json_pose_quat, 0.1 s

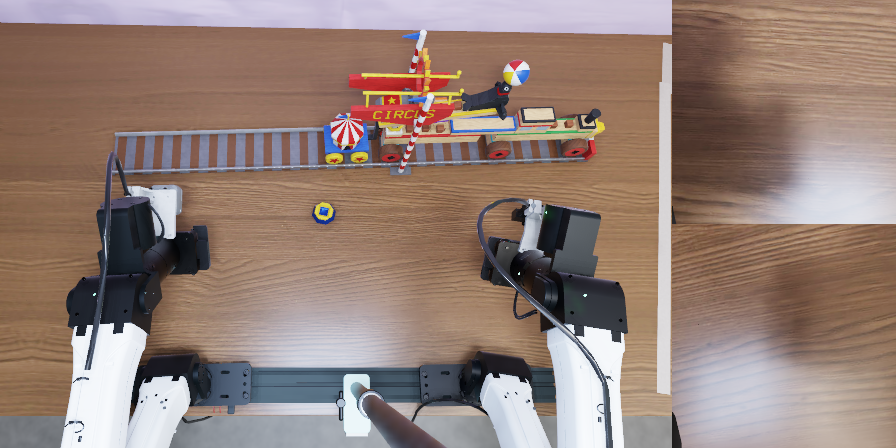R 205 -282 168, 42 -6 -91, -16 -99 -1, 70. L 237 258 164, 54 -2 -84, 1 -100 3, 79. Camera 40 21 912, 28 -2 -96, 0 -100 2
{"right": {"position": [0.205, -0.282, 0.168], "rotation": [0.015, 0.973, -0.080, 0.215], "gripper": 0.070}, "left": {"position": [0.237, 0.258, 0.164], "rotation": [0.012, 0.960, 0.011, 0.279], "gripper": 0.079}}

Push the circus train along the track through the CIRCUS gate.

{"right": {"rotation": [0.014, 0.973, -0.080, 0.214]}, "left": {"position": [0.217, 0.272, 0.166], "rotation": [0.000, 0.970, 0.052, 0.237]}}
